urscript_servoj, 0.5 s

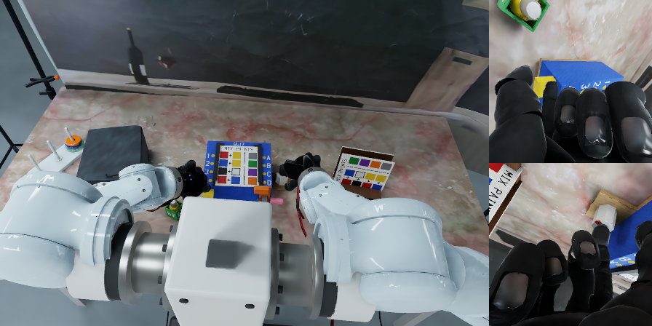R joints -78 -38 40 -115 -66 35 23, 422 -153 109, 16 29 -94, -98 16 -12, 35, tips -35 -118 202, -10 -163 192, -7 -127 124, 12 -123 117, 18 -112 91. L joints 86 -36 -48 -125 86 -9 -32, 345 129 105, 4 1 -100, 84 -54 3, 26, tips -8 129 210, 8 153 199, 4 121 123, 13 120 110, 28 119 94. Camera -191 -32 915, 64 2 -77, 7 -100 3
servoj([-1.3664, -0.6662, 0.6983, -2.0150, -1.1536, 0.6180, 0.3961]) # right
rq_move(161) # right
set_thumb([-0.035, -0.118, 0.202]) # right
set_index([-0.010, -0.163, 0.192]) # right
set_middle([-0.007, -0.127, 0.124]) # right
set_ring([0.012, -0.123, 0.117]) # right
set_little([0.018, -0.112, 0.091]) # right
servoj([1.4953, -0.6260, -0.8346, -2.1809, 1.5021, -0.1551, -0.5583]) # left
rq_move(181) # left
set_thumb([-0.008, 0.129, 0.210]) # left
set_index([0.008, 0.153, 0.199]) # left
set_middle([0.004, 0.121, 0.123]) # left
set_ring([0.013, 0.120, 0.110]) # left
set_little([0.028, 0.119, 0.094]) # left

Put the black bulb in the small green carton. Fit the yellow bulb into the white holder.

servoj([-1.2652, -1.0288, 0.8658, -1.8215, -1.2656, 0.8814, 0.8278]) # right
rq_move(143) # right
set_thumb([-0.036, -0.116, 0.202]) # right
set_index([-0.011, -0.165, 0.192]) # right
servoj([1.6377, -0.5343, -0.9549, -2.2023, 1.4062, 0.0469, -0.6031]) # left
rq_move(173) # left
set_thumb([-0.007, 0.130, 0.209]) # left
